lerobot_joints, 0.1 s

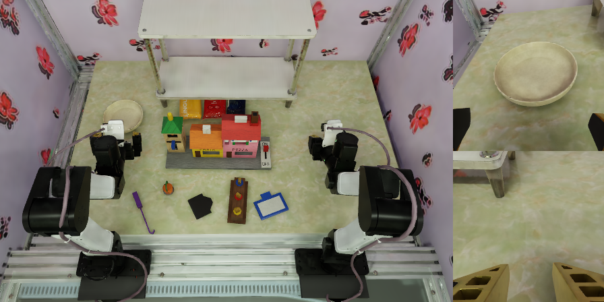R joints -5 88 22 39 -8 -5, 376 -315 77, 88 6 -46, 8 -100 1, 31. L joints -1 90 20 48 -10 5, 378 336 91, 91 19 -38, 13 -98 -16, 93. Camera -166 -4 952, 49 -1 -87, -1 -100 0
{"right_j1.pos": -5.1, "right_j2.pos": 88.2, "right_j3.pos": 21.6, "right_j4.pos": 39.0, "right_j5.pos": -8.3, "right_j6.pos": -4.6, "right_grip.pos": 34, "left_j1.pos": -0.9, "left_j2.pos": 89.7, "left_j3.pos": 19.5, "left_j4.pos": 47.7, "left_j5.pos": -9.9, "left_j6.pos": 5.4, "left_grip.pos": 100}

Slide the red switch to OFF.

{"right_j1.pos": -8.1, "right_j2.pos": 86.3, "right_j3.pos": 26.2, "right_j4.pos": 29.1, "right_j5.pos": -23.7, "right_j6.pos": -16.3, "right_grip.pos": 33, "left_j1.pos": -0.9, "left_j2.pos": 89.7, "left_j3.pos": 19.5, "left_j4.pos": 47.7, "left_j5.pos": -9.9, "left_j6.pos": 5.4, "left_grip.pos": 100}
